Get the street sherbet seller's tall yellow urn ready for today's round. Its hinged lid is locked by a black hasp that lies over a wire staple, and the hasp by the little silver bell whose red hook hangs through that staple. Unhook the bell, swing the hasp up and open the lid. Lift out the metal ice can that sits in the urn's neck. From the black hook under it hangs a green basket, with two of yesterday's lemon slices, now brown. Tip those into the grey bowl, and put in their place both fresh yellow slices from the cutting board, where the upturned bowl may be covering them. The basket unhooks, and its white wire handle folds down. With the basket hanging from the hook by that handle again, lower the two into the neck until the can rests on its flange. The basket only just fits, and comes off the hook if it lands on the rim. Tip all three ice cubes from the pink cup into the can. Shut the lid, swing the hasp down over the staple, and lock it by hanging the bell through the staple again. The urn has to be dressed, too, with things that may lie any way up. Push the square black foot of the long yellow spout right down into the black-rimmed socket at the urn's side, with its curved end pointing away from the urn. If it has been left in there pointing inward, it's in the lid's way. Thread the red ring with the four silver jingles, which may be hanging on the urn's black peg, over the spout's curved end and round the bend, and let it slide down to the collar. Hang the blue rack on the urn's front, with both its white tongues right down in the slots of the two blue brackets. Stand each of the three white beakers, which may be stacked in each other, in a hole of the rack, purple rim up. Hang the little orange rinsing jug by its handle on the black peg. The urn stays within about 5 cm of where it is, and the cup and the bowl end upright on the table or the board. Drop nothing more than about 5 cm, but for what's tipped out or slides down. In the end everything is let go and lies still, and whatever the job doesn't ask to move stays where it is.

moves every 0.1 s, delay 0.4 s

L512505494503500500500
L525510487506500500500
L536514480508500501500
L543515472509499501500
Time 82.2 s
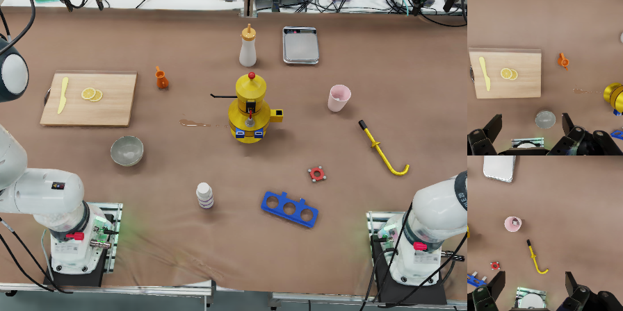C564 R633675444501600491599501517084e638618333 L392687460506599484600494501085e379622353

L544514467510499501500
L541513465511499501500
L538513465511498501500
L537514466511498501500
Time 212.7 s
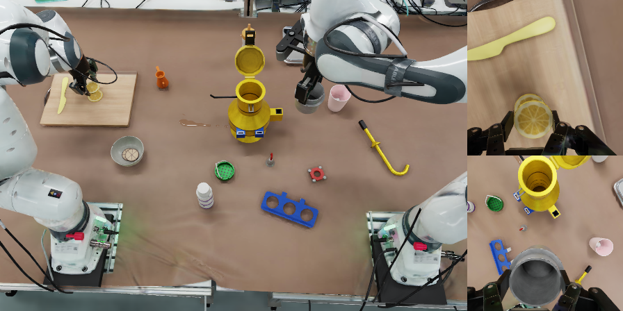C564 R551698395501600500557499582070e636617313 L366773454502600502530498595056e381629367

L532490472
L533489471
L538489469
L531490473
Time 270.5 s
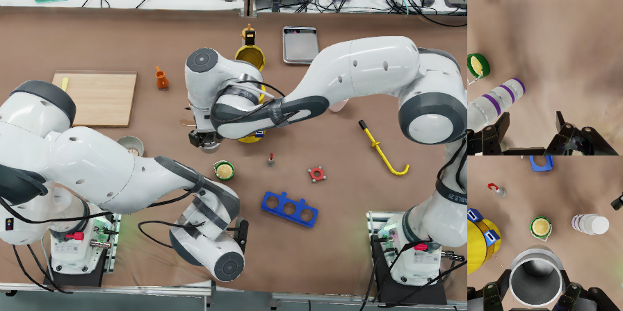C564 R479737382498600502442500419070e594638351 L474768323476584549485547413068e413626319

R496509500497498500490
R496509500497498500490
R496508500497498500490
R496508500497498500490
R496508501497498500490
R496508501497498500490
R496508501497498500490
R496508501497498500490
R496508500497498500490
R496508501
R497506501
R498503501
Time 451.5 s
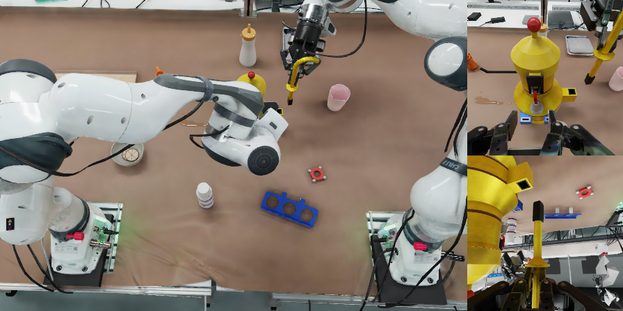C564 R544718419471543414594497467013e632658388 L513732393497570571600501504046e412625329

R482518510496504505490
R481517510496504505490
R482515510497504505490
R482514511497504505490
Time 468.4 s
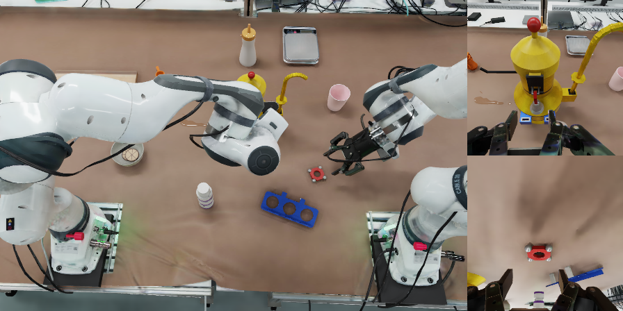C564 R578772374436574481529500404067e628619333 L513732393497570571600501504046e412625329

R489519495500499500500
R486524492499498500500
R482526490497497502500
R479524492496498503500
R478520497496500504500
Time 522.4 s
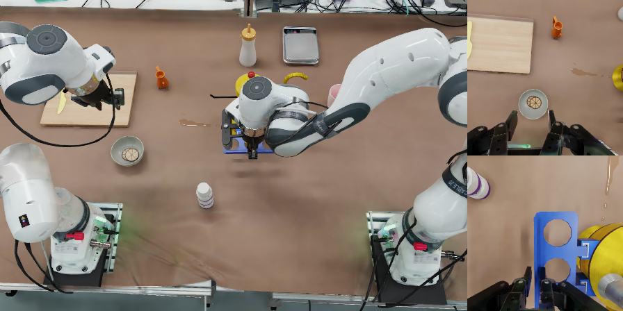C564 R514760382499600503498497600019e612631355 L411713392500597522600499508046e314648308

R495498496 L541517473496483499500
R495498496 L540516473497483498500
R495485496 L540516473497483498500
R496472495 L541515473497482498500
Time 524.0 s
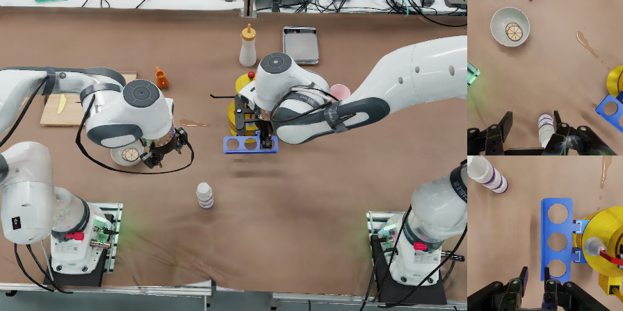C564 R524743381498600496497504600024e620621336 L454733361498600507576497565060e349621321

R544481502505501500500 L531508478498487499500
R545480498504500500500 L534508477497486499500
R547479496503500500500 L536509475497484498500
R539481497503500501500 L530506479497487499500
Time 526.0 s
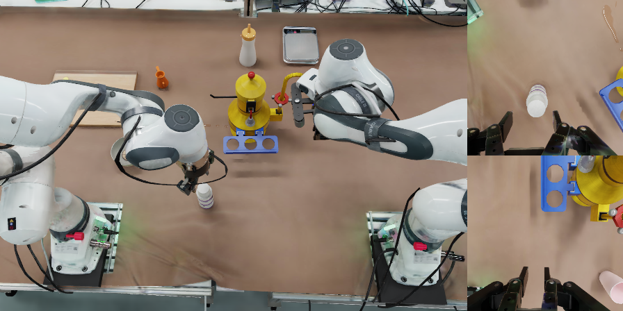C564 R561729381502600500498500600024e630621292 L475741347500600501553500585060e371617324

R505495494 L497497500
R505495494 L497497500
R505495494 L497498500
R505495495 L497498500
R504495497 L497498500
R502496498 L497498500
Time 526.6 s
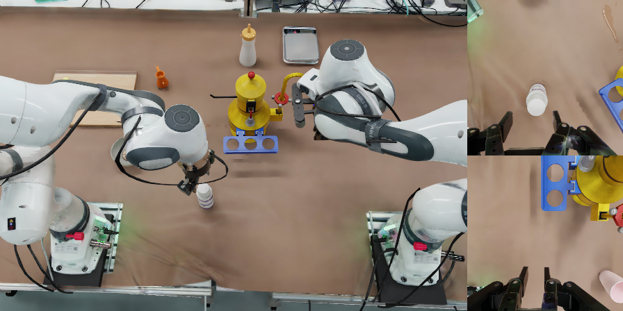C564 R562729381502600500498500600024e630621291 L475741347500600501553499585060e371617324

R501497500 L497498500
R499499501 L497497500
R499501501 L497497500
R498502501 L497497500
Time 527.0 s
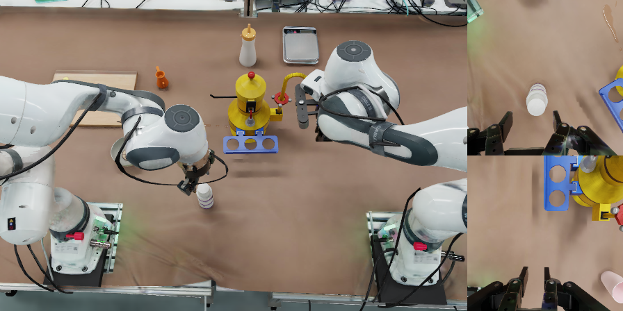C564 R563729379500600500497500600024e631622288 L475741347500600501553499585060e371617324

R498502501 L497497500
R498502501 L497498500
R498502501 L497498500
R498502501 L497499500
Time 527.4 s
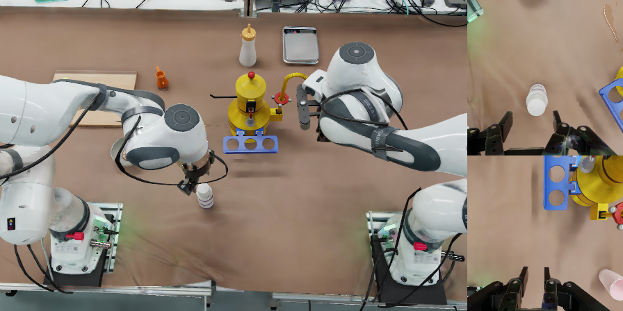C564 R563728379500600502497498600024e631623286 L475741347500600500552500585060e371617325

R498502501 L498499500
R497502501 L498500500
R497502501 L498500500
R497502501
R497502501 L498500500
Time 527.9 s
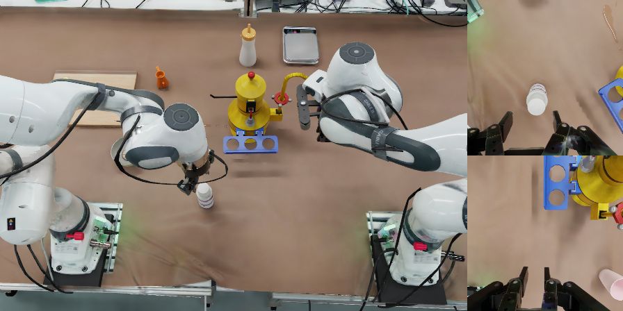C564 R564728379500600502497498600024e631623286 L475741347500600500552500585060e371617325

R497502501 L501513500
R497502501 L503523500
R497502501 L504530500
R497502501 L506535501
R497501501 L506535502
R497501502 L506532502
R497500502 L506526501
R497499502 L506522501
R497498503 L505520501
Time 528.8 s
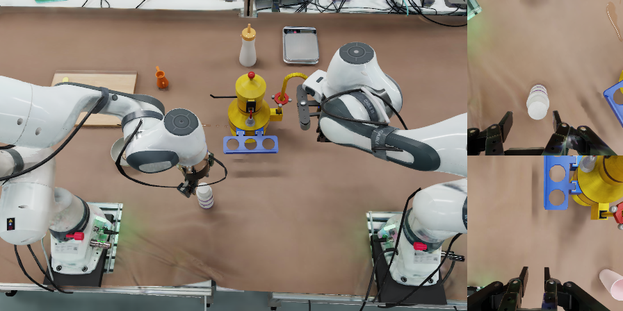C564 R564728379500600501497499600024e631623286 L475745346500600501553499585060e373616325

R497498503 L505518500
R497498503 L504519500
R497498503 L504520500
R497498503 L503518500
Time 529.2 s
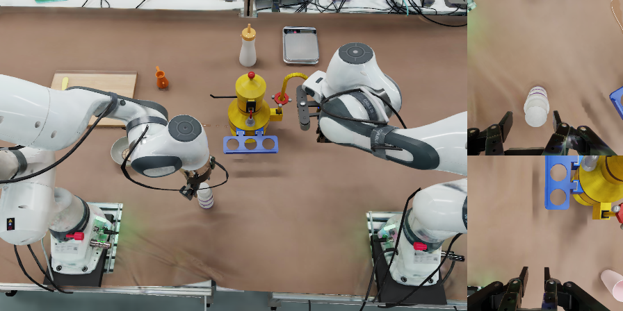C564 R564729379500600501497499600024e631623287 L475751347499600501553499585060e379616326

R497498503 L503515500
R498499502 L504512500
R499499502 L504511500
L504510500
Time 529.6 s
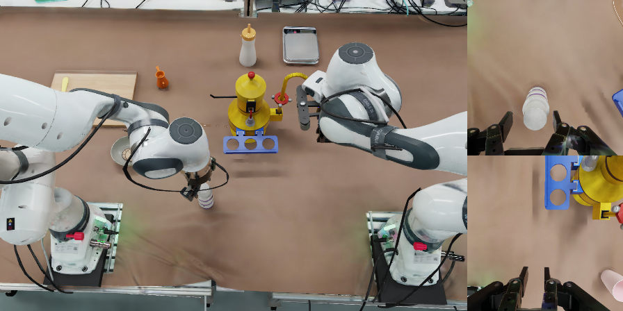C564 R563728379500600501497499600024e631623287 L475753347500600501553499585060e381617326

L504510500
R501500501 L504510500
R502500501 L504510500
R502500501 L504510500
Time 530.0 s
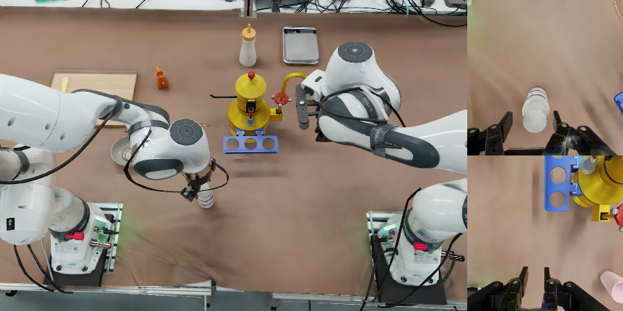C564 R563728379499600500497500600024e631623287 L475754347499600501553499585060e382617326

R502500501 L503510500
R502500501 L502508500
R502500501 L501504500
hold
hold
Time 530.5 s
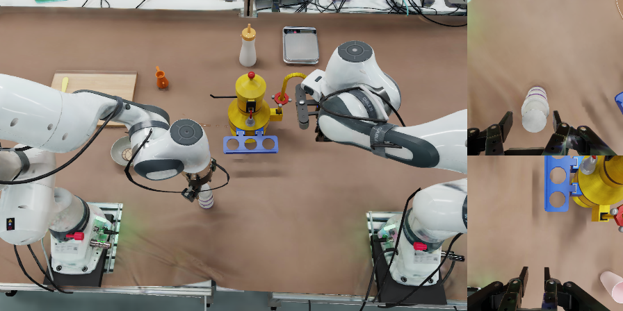C564 R562728379499600500497500600024e631623287 L476755347500600501552499586060e383617326

L501498501
L501498501
L501498501
L501498501
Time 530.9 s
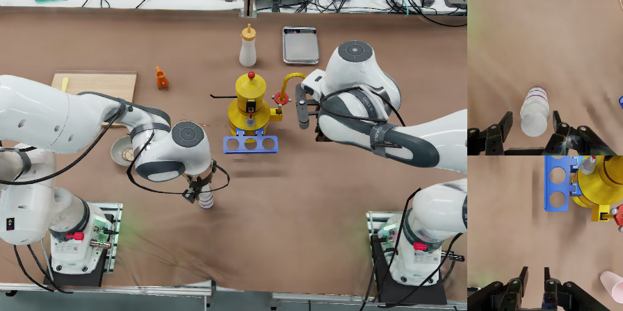C564 R563728379499600500497500600024e631623287 L476757347500600501552500586060e385617326

L501498501
L501498501
L501498501
L501498501
L501498500
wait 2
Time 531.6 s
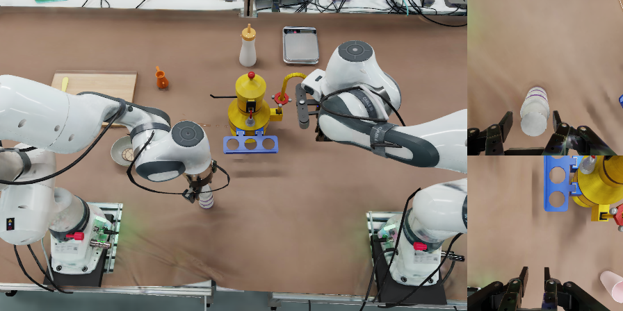C564 R563728379499600500498500600024e631623287 L476757347500600501552500585060e385617326

L499499500500500500460
L499499500500500500460
L499499500500500500460
L499499500500500500460
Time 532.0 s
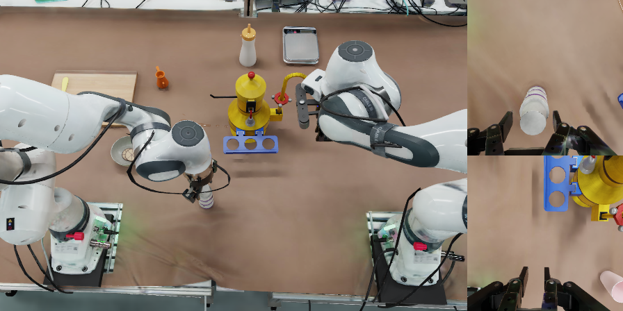C564 R563728379499600500497500600024e631623287 L476757347500600501553499585060e385617326

L499499500500500500463
L499499500500500500463
L499499500500500500463
hold
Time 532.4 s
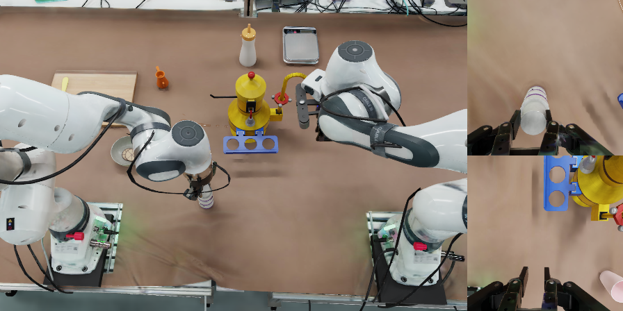C564 R563728380500600500497499600024e631623287 L476757347500600501553499585037e385617326

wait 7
R487497493506504503500 L499495500
R474494487512507506500 L499490500
R474493486512506506500 L499490500
R469491479515507508500 L499488500
R466489477517509510500 L499486501
R473490481514508509500 L499489501
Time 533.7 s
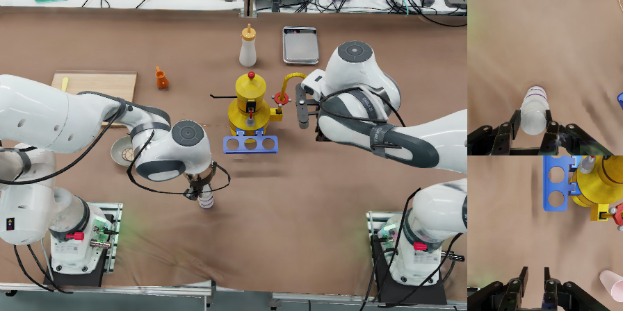C564 R562728380499600502499498600024e631623287 L476757347500600501553499585037e384617326

R471489480515509510500 L499488501
R469488480516510511500 L499487502
R474490484513508510500 L499489502
R471490481515508510500 L499485502
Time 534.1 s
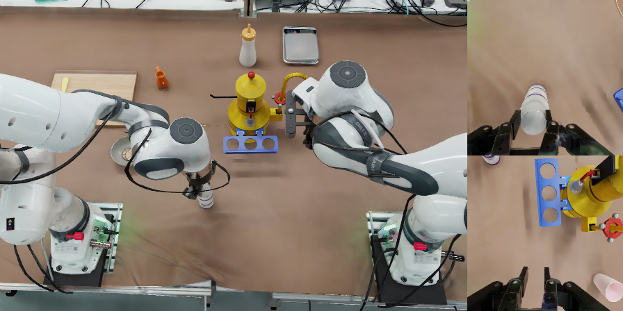C564 R552726376495599516506484599024e632626280 L476753346501600500553499585037e382617326

R468488480516509511500 L499481502
R473489484513508510500 L500483503
R471488482515509510500 L500474504500499501490
R467485482516510511500 L500466504499499501490
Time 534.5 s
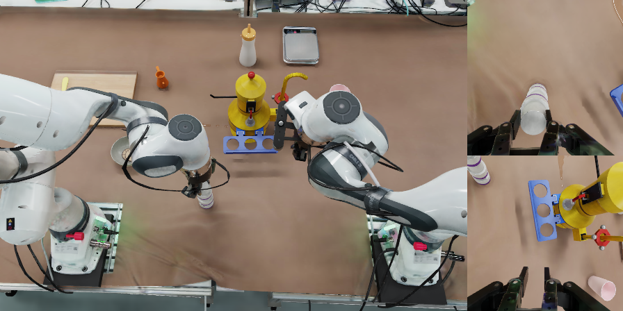C564 R543724371490595531515470594024e634631271 L476750346501600500553500585037e379616326

R471485487513508510500 L500471504
R467483486515508510505 L500472506492496501490
R463481486517509511500 L500477508485494501490
R468484489513508509500 L500485509486495501490
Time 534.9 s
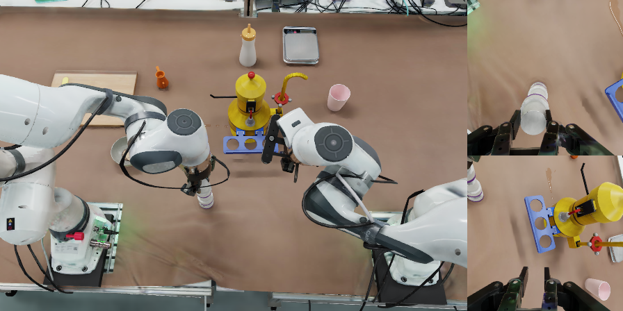C564 R535723366487588545525459588024e634637264 L476745346501600499553501585037e375616325

R467484488514508509525 L502487512484494500490
R466482488515508509524 L504488510482492501490
R461481484517510511539 L505486509479491501490
R458480481519510511528 L506486513477491502490
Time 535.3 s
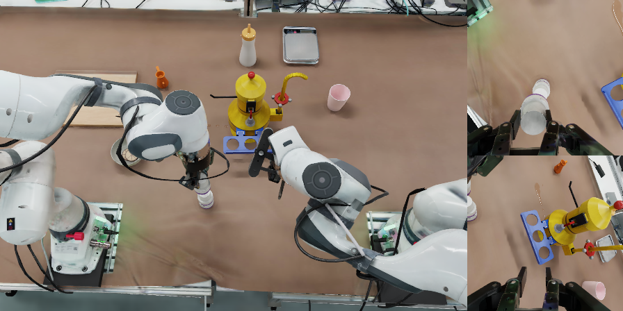C564 R526721361485580558535449579029e632645256 L476736347500599490550509586037e370617326

R456479480522512511516 L508488515477491503490
R455477480524512511505 L509491517478491503490
R465479486519510508500 L509498515485493504490
R464479485519509508500 L509499515485494504490
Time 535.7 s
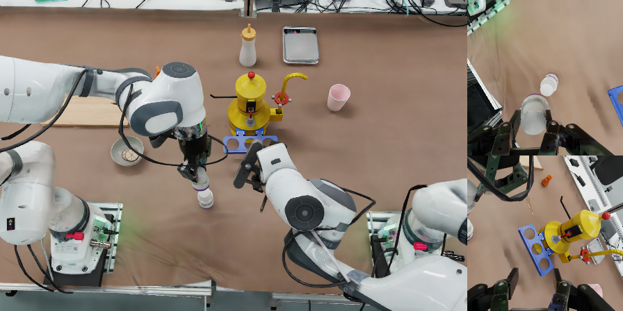C564 R517719357483571569545443569058e627656249 L475730348503595469543526586037e370617328

R461478483520510509500 L509497513482493504490
R467481484516507508500 L508499512486494504490
R462481480517508509500 L507499516485494504490
R459480479519508510500e469539503 L507498516483493504490
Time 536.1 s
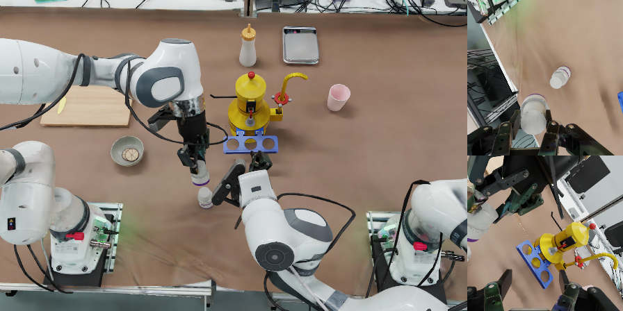C564 R507716352486556582556436553069e621672242 L476725350507586449537545581037e374617331

R466482482516507509500e474524504 L506500514486494504490
R461483479516507510500 L505500517485494505490
R460483478516507510500 L506499516483493505490
R465482479513506509500 L506501514486495505490
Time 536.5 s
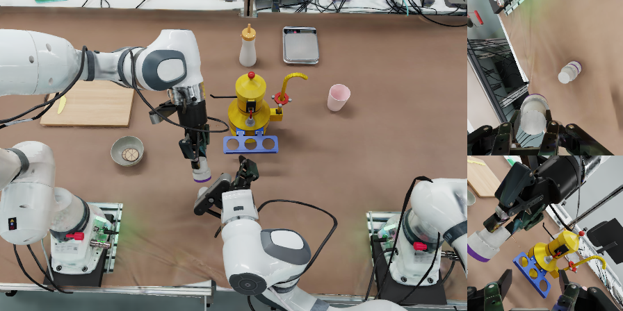C564 R498713348491542591564433537069e614684241 L477721352510576435532559574037e380617333

R473485484510503506500e478504509 L505501516484494505490
R482489489507501504500e488492506 L506499516481493505490
R489491491503500503500 L506497517478492505490
R494493490499499503500 L505497520477492505490
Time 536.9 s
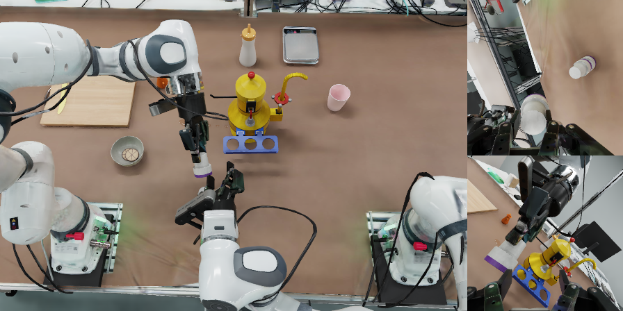C564 R490710344497527596571433521069e606691243 L477716353514563424527571564037e386618336

R495493489497499503500 L504504518484494505490
R495493489496498503500e502472502 L504506516485495505490
R495494489496498502500e502470503 L504505513486495506490
R495496489495498502500 L504503512485496506490
